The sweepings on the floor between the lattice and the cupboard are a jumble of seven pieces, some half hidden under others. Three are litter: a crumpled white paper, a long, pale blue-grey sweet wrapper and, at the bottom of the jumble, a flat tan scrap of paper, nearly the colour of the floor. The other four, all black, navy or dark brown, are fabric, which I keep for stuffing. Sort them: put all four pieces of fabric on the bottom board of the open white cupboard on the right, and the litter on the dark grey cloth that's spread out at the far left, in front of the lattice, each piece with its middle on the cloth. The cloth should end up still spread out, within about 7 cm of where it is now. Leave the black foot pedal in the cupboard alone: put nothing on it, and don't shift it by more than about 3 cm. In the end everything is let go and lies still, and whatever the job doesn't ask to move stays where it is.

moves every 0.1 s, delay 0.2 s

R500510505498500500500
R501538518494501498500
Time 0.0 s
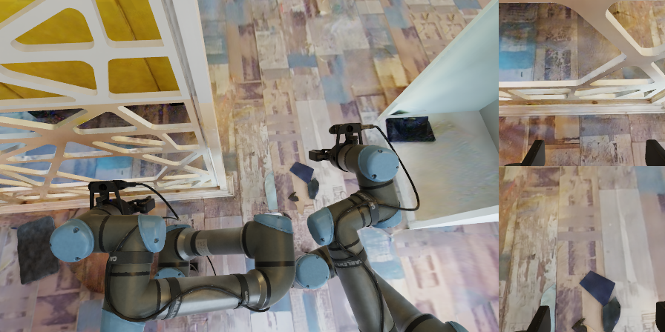C570 R569697337496587549599498511088 L418699294498588548600498508087

R504580531488502497500
R512620536482503496500
R522648525478504498500
R518602512485503499500
R523605495484503500500
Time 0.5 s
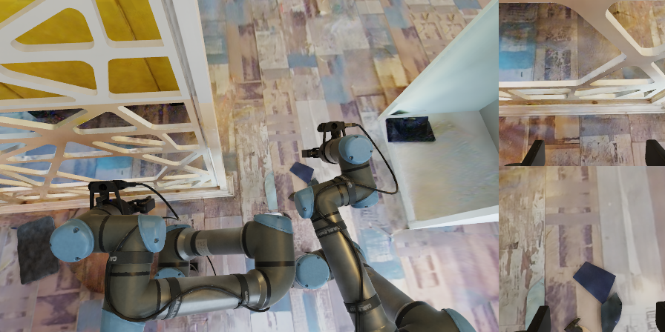C570 R571727347500594535600496509088 L418699294498588548600498508087

R527610481483503501500
R525600481484503501500
R521581473487503502500
R517567470489502502500
R518569466489502502500
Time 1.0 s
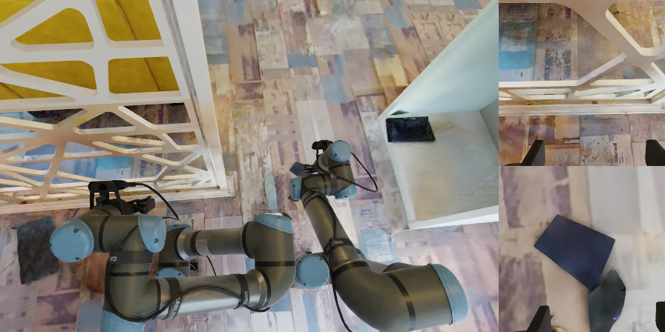C570 R582776344501600510600498504088 L418699294498588548600498508087

R507530484495501501500
R502507496
hold
hold
hold
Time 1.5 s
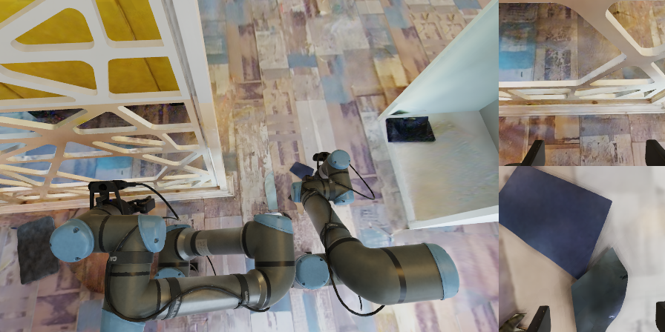C570 R587793335500600500600500502088 L418699294498588548600498508087

R500504500500498500500
R500507500
R501510499500496500500
R501509499500497500500
R501506499
R500505499
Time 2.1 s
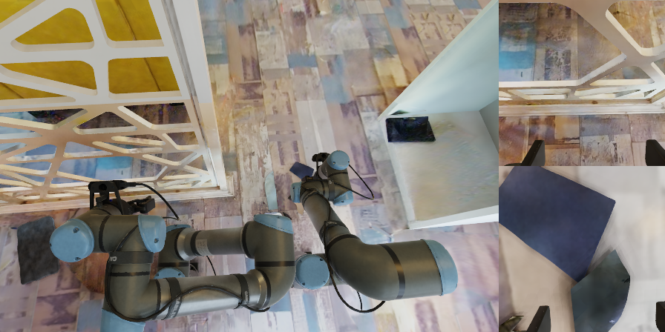C570 R587795335500600500600500506088 L418699294498588548600498508087

R500505499
R500507499
R500506500
R500506499
R500505500
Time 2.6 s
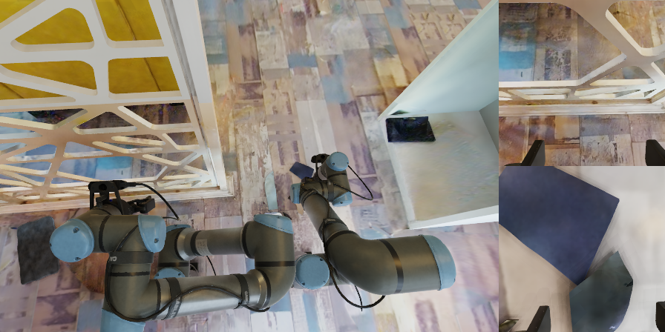C570 R587798335500600500600500507088 L418699294498588548600498508087

R500505499
R500504500
R500503499
R500503500
R500503499
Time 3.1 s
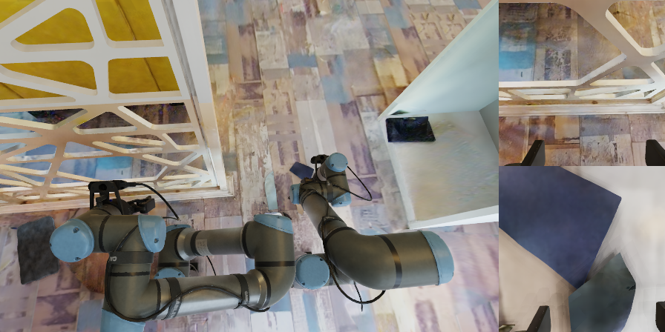C570 R587800335500600500600500507088 L418699294498588548600498508087

R500504500
R500504499
R500504500
R500503499
R500503500
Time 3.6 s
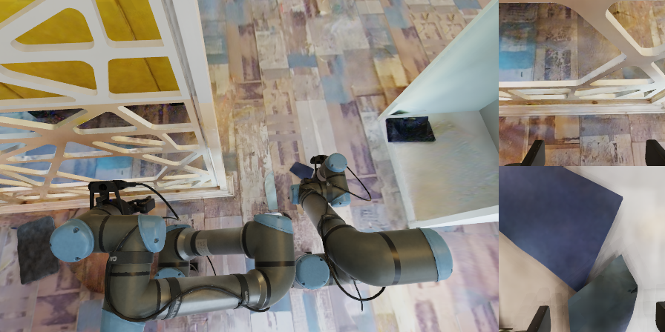C570 R587801335500600500600500507088 L418699294498588548600498508087

R500503499
R500503499
R500503499
hold
hold
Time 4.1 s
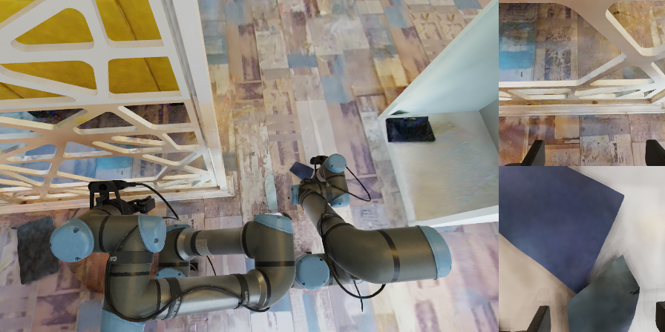C570 R587802335500600500600500507088 L418699294498588548600498508087

hold
hold
R500500500500500500460
R500500500500500500460
R500500500500500500460
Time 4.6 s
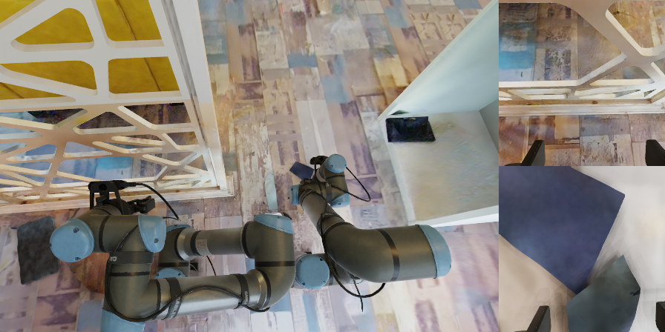C570 R587803335500600500600500507087 L418699294498588548600498508087

R500500500500500500460
R500500500500500500460
R500500500500500500460
R500500500500500500460
hold
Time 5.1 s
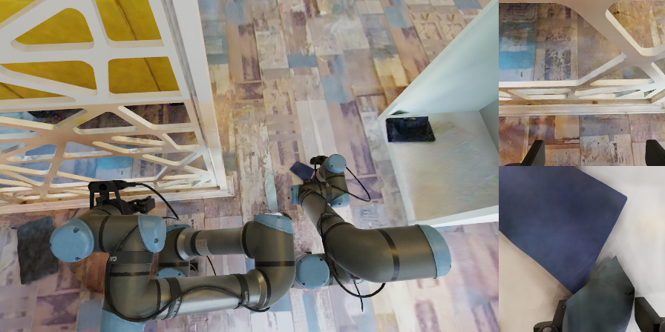C570 R587803335500600500600500507059 L418699294498588548600498508087

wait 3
R500494500
R500488500
R500483501
R500482501
R500482501
R500486501
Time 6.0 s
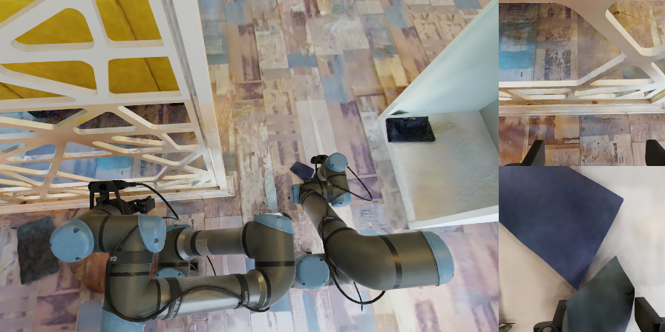C570 R587799335500600500600500507059 L418699294498588548600498508087

R500492501
R500498501
hold
hold
hold
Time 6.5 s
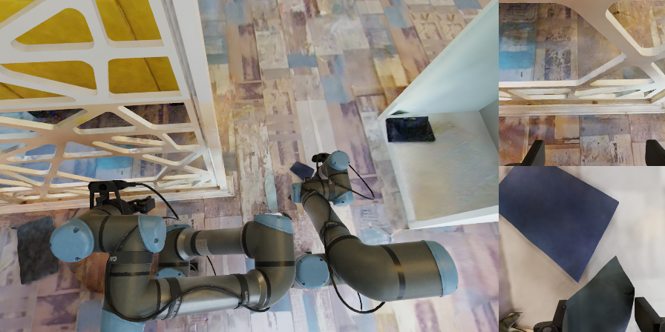C570 R587795335500600500600500507059 L418699294498588548600498508087

R504498504500502500490
R514494512500507500490
R531490524500516500490
R551486534500524500490
R571483540500532500490
R591481539500537500490
R609480534500542500490
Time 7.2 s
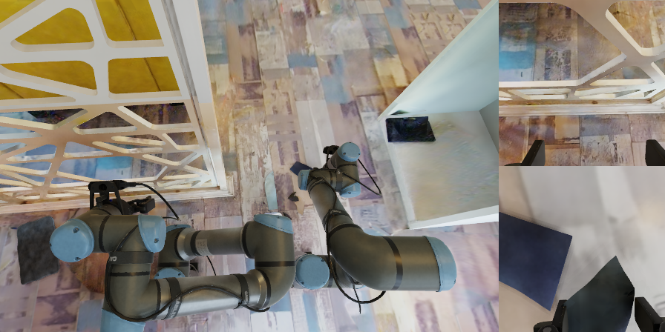C570 R599791345500600500599500486059 L418699294498588548600498508087

R626481523500544500490
R637483508500546500490
R642486491500546500490
R640488475500544500490
R632491462500541501490
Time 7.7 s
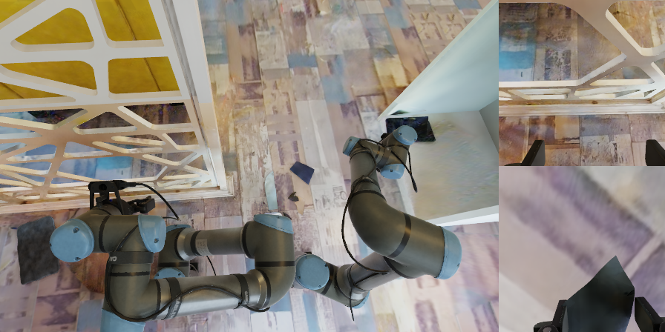C570 R652782357500600500569500428059 L418699294498588548600498508087

R617493454500536501490
R597496452500531501490
R572498458499523500490
R544500471500514500490
R519501486500506500490
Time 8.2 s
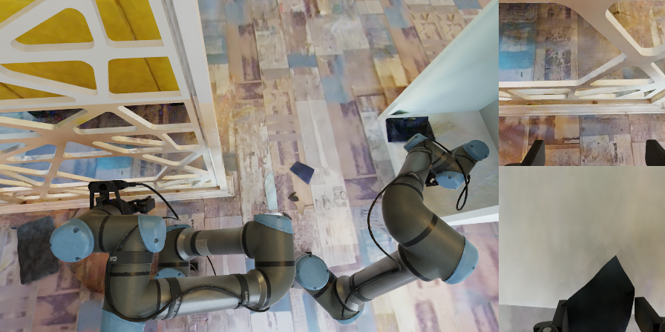C570 R706778341500600500518500402059 L418699294498588548600498508087

R504501496
hold
hold
hold
R500507500
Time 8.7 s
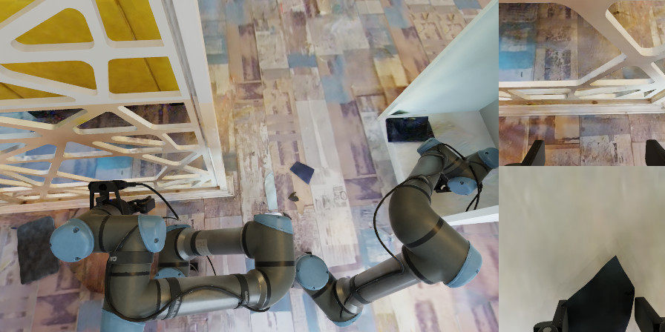C570 R713778336500600500509500400059 L418699294498588548600498508087

R500513500
R500517500
R500517500
R500516500
R500514499
R499508499
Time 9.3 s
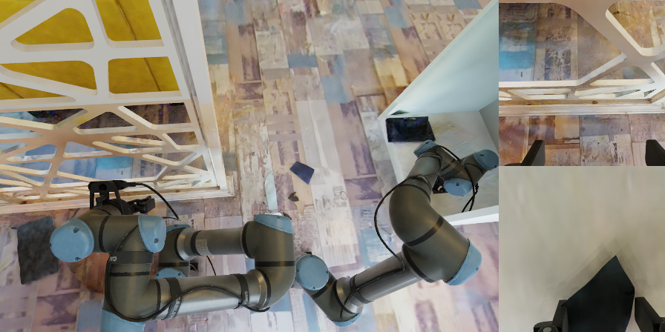C570 R714784336500600500509500400059 L418699294498588548600498508087

R499503499
R500501500500500500529
R500500500500500500529
R500500500500500500529
R500500500500500500522
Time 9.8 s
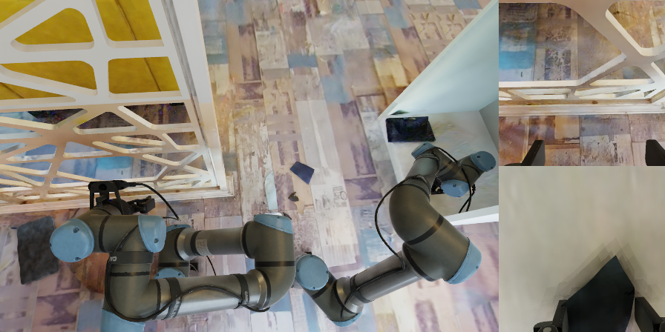C570 R714786336500600500509500400063 L418699294498588548600498508087

R500500500500500500510
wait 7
R500494500
R500488500
R500483500
R501481500
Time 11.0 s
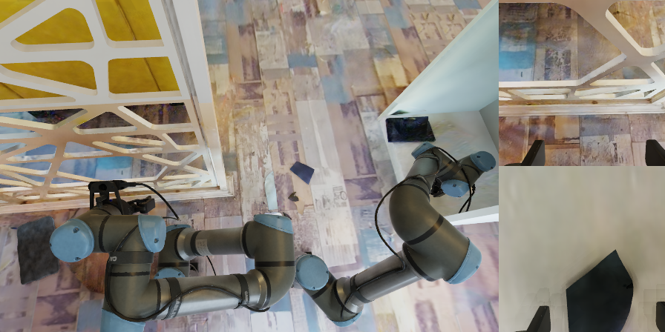C570 R713785336500600500509500400088 L418699294498588548600498508087

R501481500
R501480501
R501480500
R500486500
R500492500
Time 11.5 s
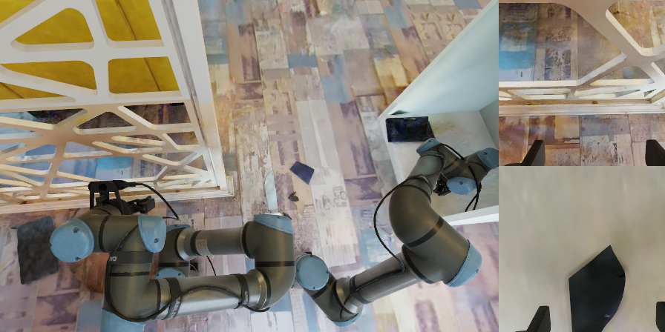C570 R713777336500600500509500400088 L418699294498588548600498508087

R500497500
R500498500
R500498500
R501498500
hold
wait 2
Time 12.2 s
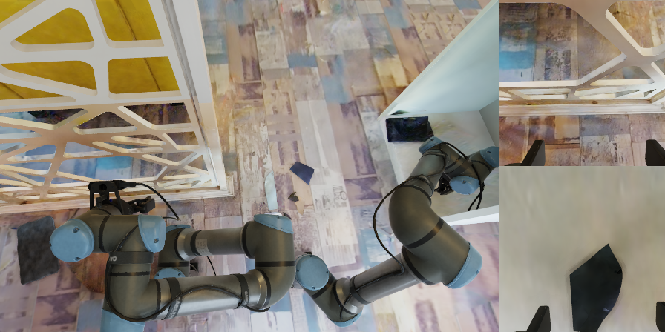C570 R713775336500600500509500400088 L418699294498588548600498508087

hold
L501501500
L502503500499501499500
L505508501498502497500
L509512501497503496500
L512517502496504495500
L514520503495505495500
L517524504494505494500
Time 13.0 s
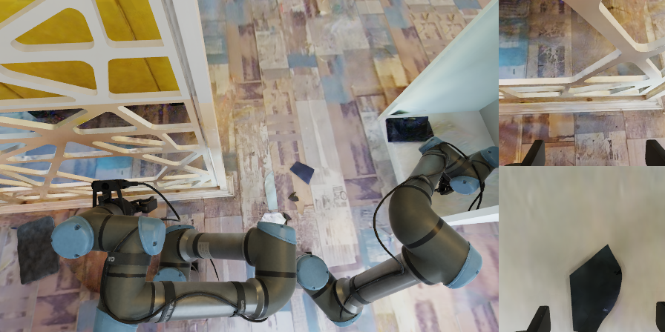C570 R714775336500600500509500400088 L421702294502589545600495505087

L520527504493506494500
L524531505492506494500
L527534506490507495500
L531537506490507496500
L534539505489507497500
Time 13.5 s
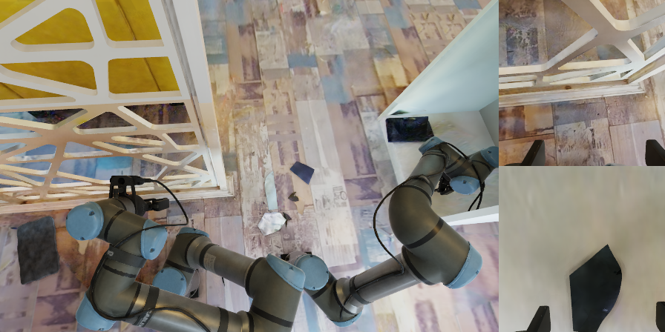C570 R714775336500600500509500400088 L431715297515593534599485497087

L537542503489507499500
L540543502489507500500
L543544499490507502500
L545543496490507503500
L546543491491507505500
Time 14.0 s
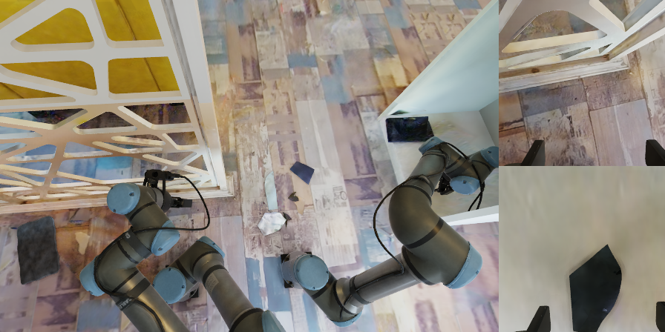C570 R714775336500600500509500400088 L445731298520596518598482490087

L546542487492506505500
L545541484494506506500
L542539481495506506500
L539537479496506507500
L535534477497505506500
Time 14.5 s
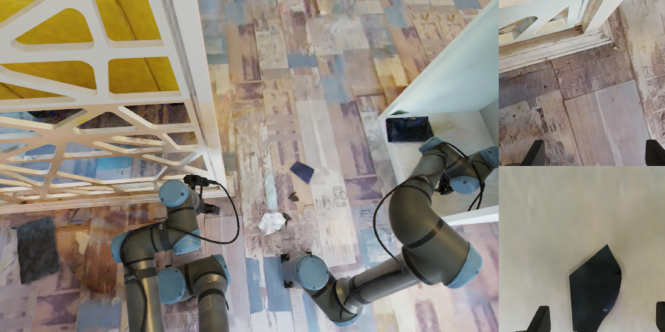C570 R714775336500600500509500400088 L468752293513599503597488481087

L531530477498504506500
L525526477499504505500
L521522479499504505500
L516518482500503504500
L512513487500502503500
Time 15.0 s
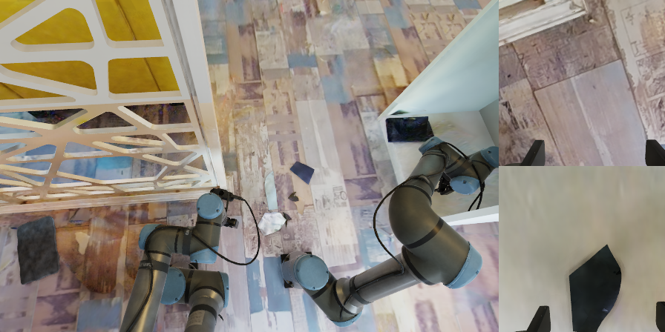C570 R714775336500600500509500400088 L481765283504600499597496474087

L507508492
L503504497
L501502499
hold
hold
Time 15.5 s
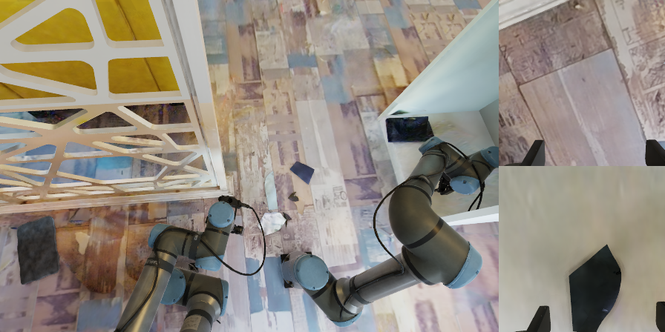C570 R714775336500600500509500400088 L485769280501600499596499473087

hold
L502500503501500501500
L507500515502498501500
L516500531504495502500
L527502547506492502500
L539508557508490502500
L551516563509488501500
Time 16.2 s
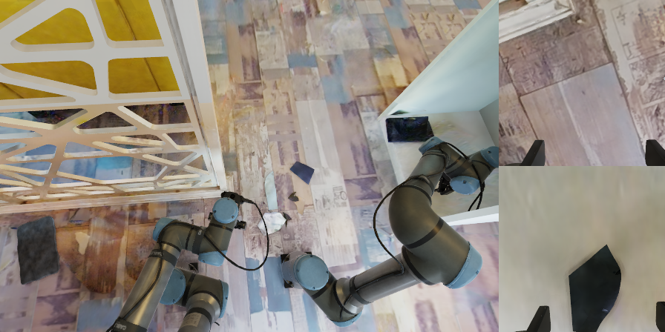C570 R714775336500600500509500400088 L488769287500600502597501477087

L561524563510487500500
L568533558511487499500
L570540550511488498500
L568544540510489497500
L561542529508490497500
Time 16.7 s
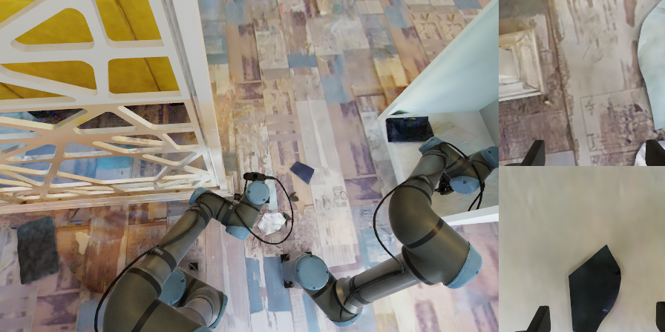C570 R714775336500600500509500400088 L516781317497598519600504498087

L548536518506492497500
L531524510504495498500
L514511504
L504502501
hold
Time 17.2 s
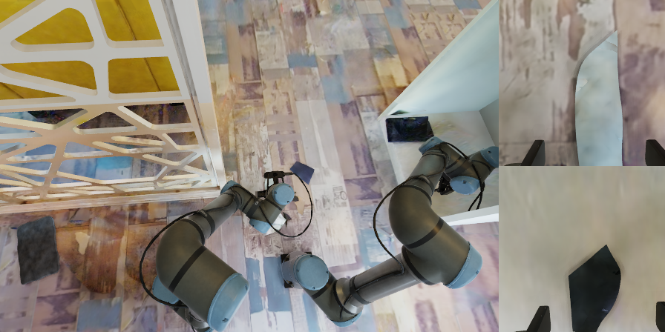C570 R714775336500600500509500400088 L535795325498596527600500509087

hold
hold
L501502501500500500488
L501504501500500500488
L501506502500500500489
L501506502
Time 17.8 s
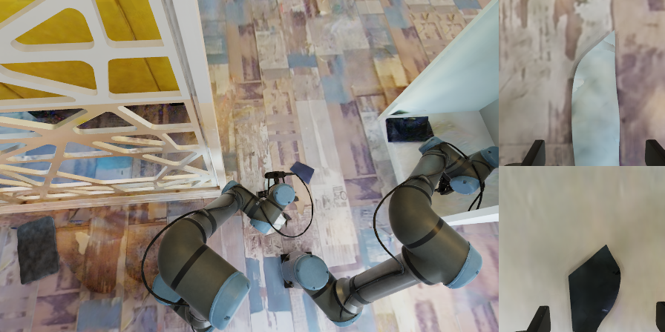C570 R714775336500600500509500400088 L535795325498596527600500509075

L501507501
L501504501
L500504501
L500504501
L500505501
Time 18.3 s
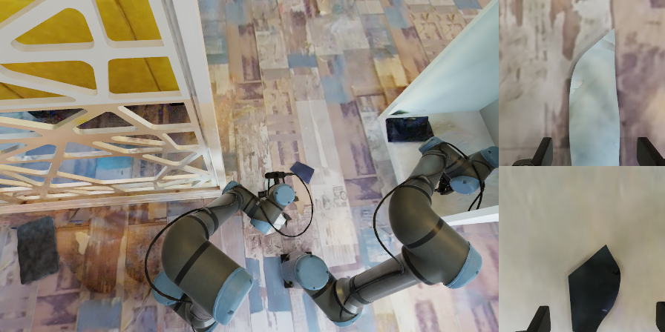C570 R714775336500600500509500400088 L535797326498596527600500509076

L499504501
L499504501
L499504501
L500504501
L499504501
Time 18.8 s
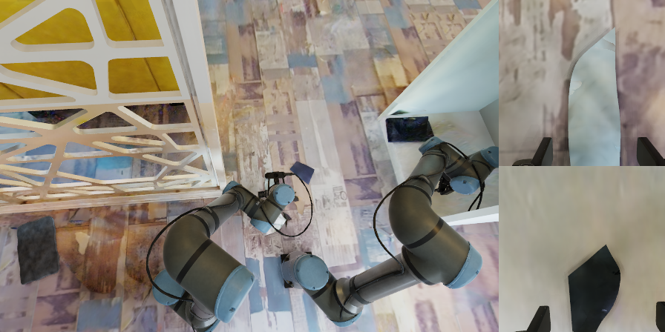C570 R714775336500600500509500400088 L535799326498596527600500509076

L499504501
L499504501
L500504501
L500504501
L500503501
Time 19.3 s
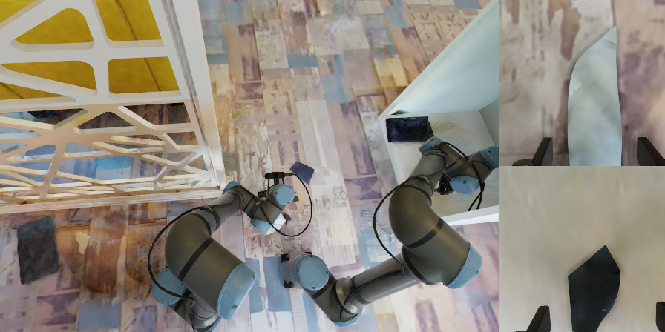C570 R714775336500600500509500400088 L535800326498596527600500509076

L500503501
L500503501
L499502501
hold
hold
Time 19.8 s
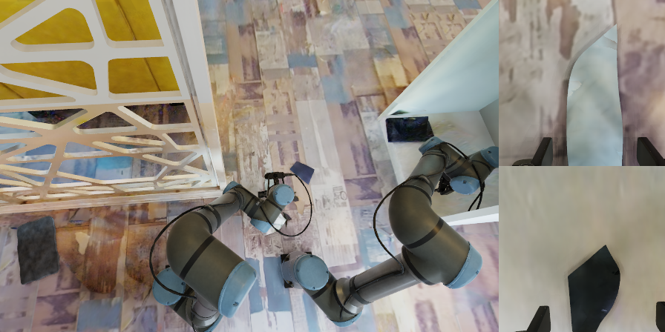C570 R714775336500600500509500400088 L535801327498596527600500509076

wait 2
L500501500500499500460
L500501500500499500460
L500501500500499500460
L500500500500500500460
L500500500500500500460
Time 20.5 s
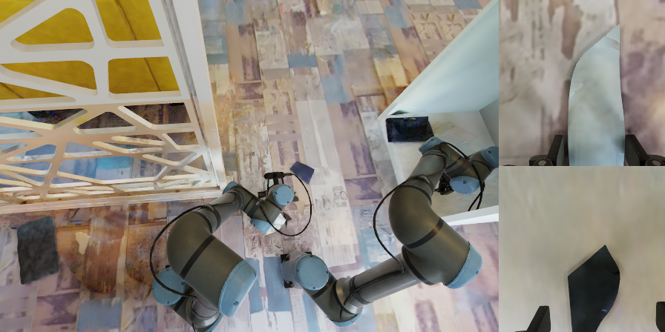C570 R714775336500600500509500400088 L535801327497596527600500510053

L500500500500500500460
L500500500500500500460
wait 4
L501494499
L501488498
L501483497
L500482497
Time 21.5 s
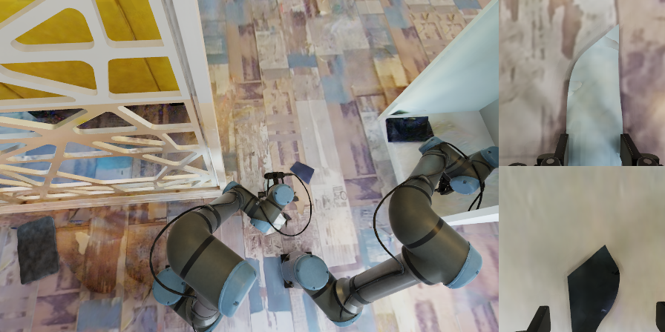C570 R714775336500600500509500400088 L535801326497596527600500509048

L501482497
L501482497
L501482497
L501483497
L501488498
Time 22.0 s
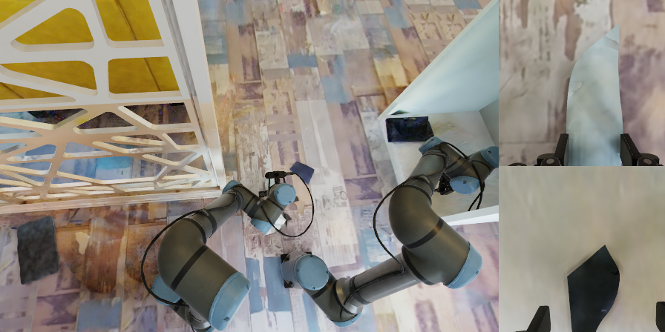C570 R714775336500600500509500400088 L535793325497596527600500509048

L501494499
hold
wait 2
L496496498
L486488492498499500490
L470477482496497500490
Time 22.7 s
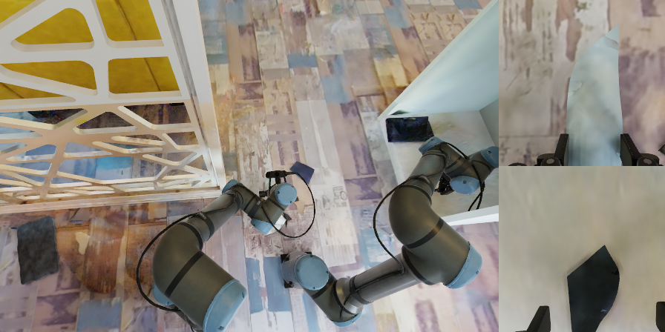C570 R714775336500600500509500400088 L535790324497596527600500509048

L456467471493495500490
L446463460492494499490
L440463450491493499490
L438468441491493499490
L441474435490492499490
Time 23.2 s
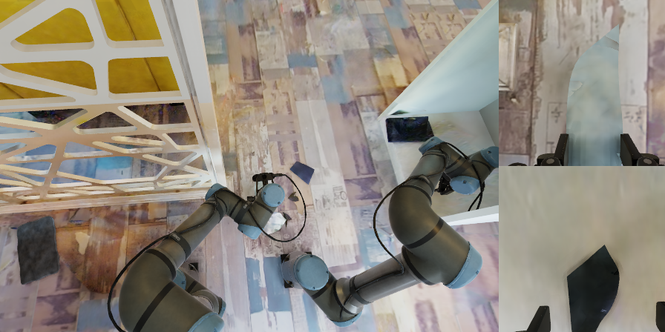C570 R714775336500600500509500400088 L516776310497598518599501516048

L447483433490493498490
L456491436491493497490
L465497443493494497490
L475501456495495498490
L485502472496497499490
